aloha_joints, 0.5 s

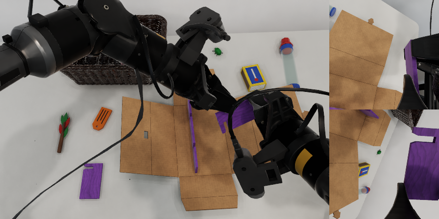R joints 67 61 -26 -79 43 -1, 235 -128 222, 85 23 -47, 37 37 85, 44. L joints -35 100 -77 -56 58 54, 242 -71 246, -16 -77 -62, -85 -20 48, 26. Camera 6 11 625, 50 4 -86, -1 -100 -5
[-0.617, 1.745, -1.342, -0.984, 1.012, 0.940, 0.26, 1.178, 1.058, -0.455, -1.375, 0.751, -0.017, 0.44]

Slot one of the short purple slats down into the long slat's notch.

[-0.661, 1.792, -1.380, -0.962, 0.982, 0.904, 0.26, 1.178, 1.058, -0.455, -1.375, 0.751, -0.017, 0.38]
